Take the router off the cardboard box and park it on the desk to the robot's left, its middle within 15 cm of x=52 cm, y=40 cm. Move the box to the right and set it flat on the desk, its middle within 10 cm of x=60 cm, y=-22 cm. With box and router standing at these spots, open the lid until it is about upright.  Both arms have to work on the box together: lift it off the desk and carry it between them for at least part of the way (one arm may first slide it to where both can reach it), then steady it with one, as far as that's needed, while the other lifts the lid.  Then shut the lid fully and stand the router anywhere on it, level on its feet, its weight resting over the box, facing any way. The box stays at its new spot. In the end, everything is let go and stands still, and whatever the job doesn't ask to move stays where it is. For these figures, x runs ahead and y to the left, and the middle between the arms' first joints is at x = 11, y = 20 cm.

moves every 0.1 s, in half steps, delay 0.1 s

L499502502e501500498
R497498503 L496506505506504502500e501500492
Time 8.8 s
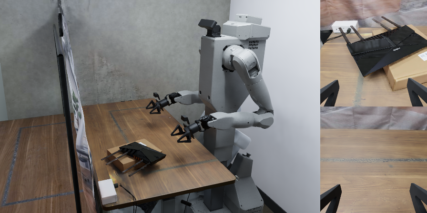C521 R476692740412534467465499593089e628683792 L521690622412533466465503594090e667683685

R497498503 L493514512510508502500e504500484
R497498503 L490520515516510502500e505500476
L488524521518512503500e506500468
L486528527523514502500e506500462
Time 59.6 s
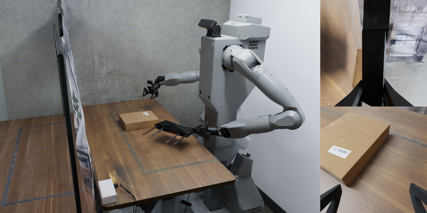C521 R470694825446547430421500561088e607656852 L552703684401499512501400500025e687657621

L449486532501514503490
L430492540499520502490
L446492529499514502490
L427498541500520500490
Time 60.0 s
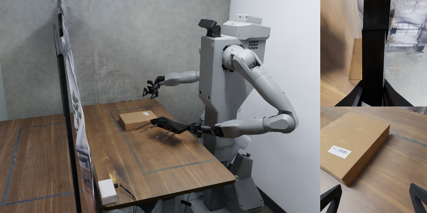C521 R470694825446547430421500561088e607656852 L542702692403498524502400500025e679663621

L446492531501514503490
L429494542502520501490
L446492531502516501490
L429496542500522500490
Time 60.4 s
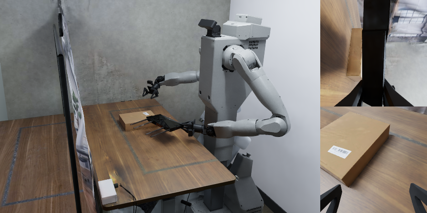C521 R470694825446547430421500561088e607656852 L532703699407498536501400499025e670669623

L446492531501514503490
L427496541500520500490
L446492531502514501490
L426494543500520500490
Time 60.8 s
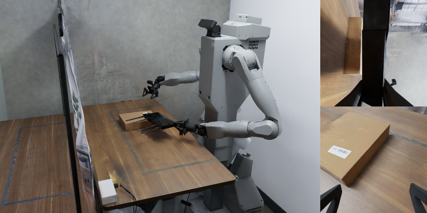C521 R470694825446547430421500561088e607656852 L522703707412498548501400499025e659675624

L445490533502514501490
L426492543502520501490
L447488534504516501490e445522522
L428492544502520501490e421526528
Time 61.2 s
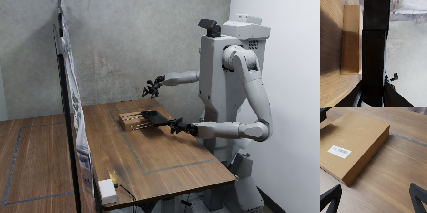C521 R470694825446547430421500561088e607656852 L512703714419499558501400500025e647680627

L446488531504514501490
L428490544503520499490
L447488534503516499490
L426488543502520501490
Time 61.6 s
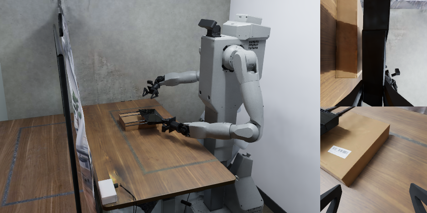C521 R470694825446547430421500561088e607656852 L502704722427499568501400499025e634684631

L446484531504514501490
L427486545503520499490
L448484536504516500490
L427484545502522501490
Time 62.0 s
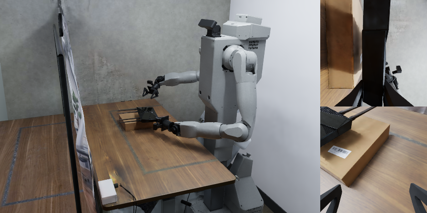C521 R470694825446547430421500561088e607656852 L492704729436499576501400500025e620685635

L445482533504514501490
L431486542503518499490
L420486549504522500490
L427508547503522499490
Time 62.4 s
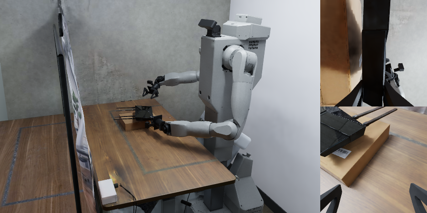C521 R470694825446547430421500561088e607656852 L481705736446499584501400500025e605685640

L440518535502514501490
L468524518504506500490
L485534507
L495524502
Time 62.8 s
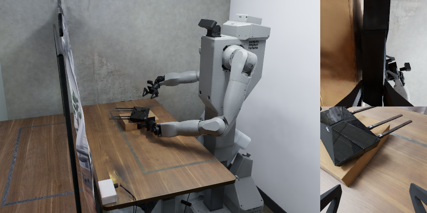C521 R470694825446547430421500561088e607656852 L473711742454499589502400500025e591683646

L497518503
L495512502500500496533
L494508500498500495533
L496506499498500495528
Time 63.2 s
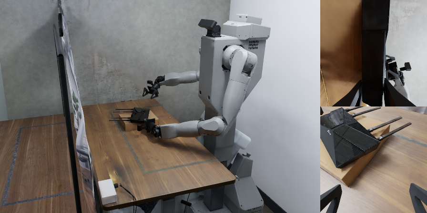C521 R470694825446547430421500561088e607656852 L472712742454497589502400498038e591683647

L499508497497500497508
L499512497
L499514497
L497508497
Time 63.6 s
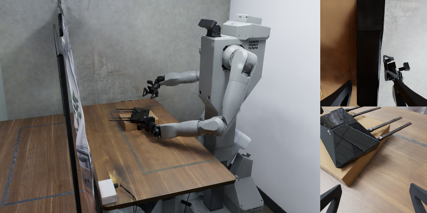C521 R470694825446547430421500561088e607656852 L472711743454497589502400497055e590683647

L499506497
L501504498
hold
hold
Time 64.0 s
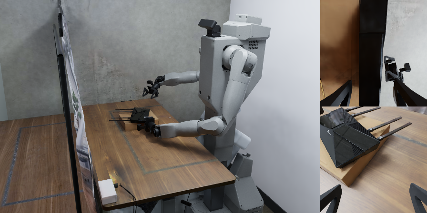C521 R470694825446547430421500561088e607656852 L472712742454498588502400498055e590683647

hold
L511500483
L520500465
L535502434
L546506411
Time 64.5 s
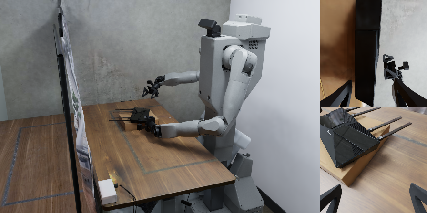C521 R470694825446547430421500561088e607656852 L474710740454497589502400498055e592683644

L548488405
L546464412
L535454441
L525460460
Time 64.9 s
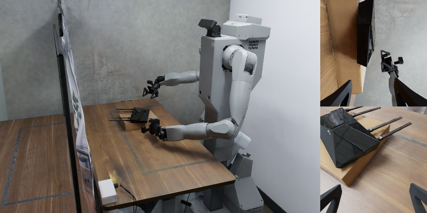C521 R470694825446547430421500561088e607656852 L481706722454498589501400499055e602681631

L514482484
L510496495
L506504502
L506506502
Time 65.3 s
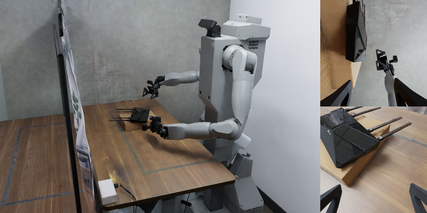C521 R470694825446547430421500561088e607656852 L483701719453498588502400498055e605680626

L504504501
L504504501
L504504501
hold
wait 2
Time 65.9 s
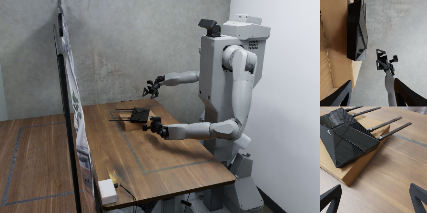C521 R470694825446547430421500561088e607656852 L484702719453498588501400498055e605680627

hold
hold
hold
hold
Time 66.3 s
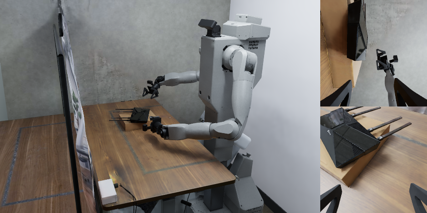C521 R470694825446547430421500561088e607656852 L484702719453498588501400498055e605680627

hold
hold
hold
hold
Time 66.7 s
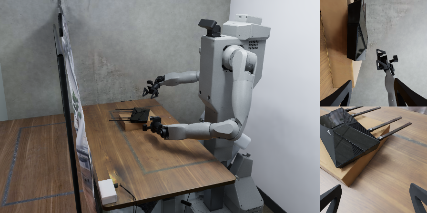C521 R470694825446547430421500561088e607656852 L484702719453498588501400498055e605680627

hold
hold
hold
hold
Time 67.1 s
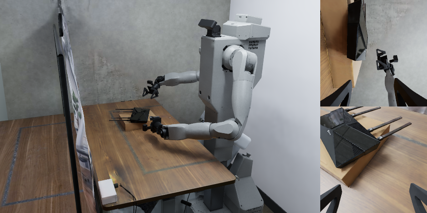C521 R470694825446547430421500561088e607656852 L484702719453498588501400498055e605680627

done
